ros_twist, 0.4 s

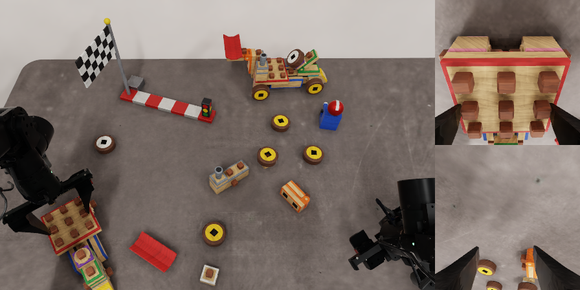R 238 -308 107, 42 -1 -91, -43 88 -21, 49. L 305 292 62, -23 -16 -96, 53 -84 1, 79. Camera 19 -5 714, 58 -3 -81, -4 -100 0

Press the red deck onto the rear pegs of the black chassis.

right_twist: {linear: {x: 0.000, y: 0.000, z: 0.000}, angular: {x: 0.00, y: 0.00, z: 0.00}}
right_gripper: {position: 0.050}
left_twist: {linear: {x: 0.005, y: 0.001, z: 0.017}, angular: {x: -0.01, y: 0.00, z: 0.00}}
left_gripper: {position: 0.088}
